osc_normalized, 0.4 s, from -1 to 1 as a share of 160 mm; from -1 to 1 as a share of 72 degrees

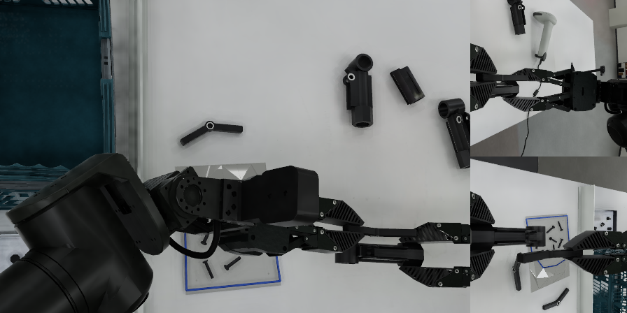R 369 -225 117, 12 73 -68, 99 -10 8, 30. L 396 -119 170, -7 -93 -37, -100 9 -4, 9. Camera 295 193 846, 26 -25 -93, -6 -97 24

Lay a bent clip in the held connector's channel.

[0.000, 0.000, 0.000, 0.000, 0.000, 0.000, 1.00, -0.014, -0.002, -0.003, 0.000, 0.000, 0.000, 1.00]
